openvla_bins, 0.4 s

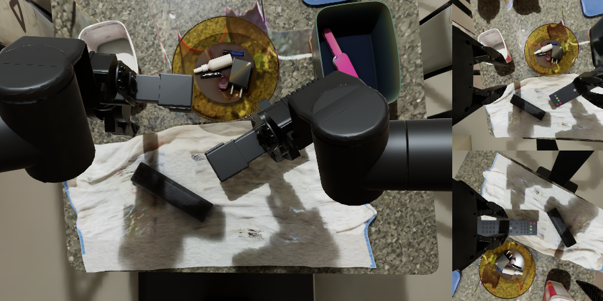R 71 -27 764, -7 10 99, -51 -86 5, 45. L -161 -72 733, 3 6 100, -6 100 -6, 58. Camera 857, 0 -4 -100

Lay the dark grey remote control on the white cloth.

145 173 150 128 119 133 71 187 100 139 132 139 137 151
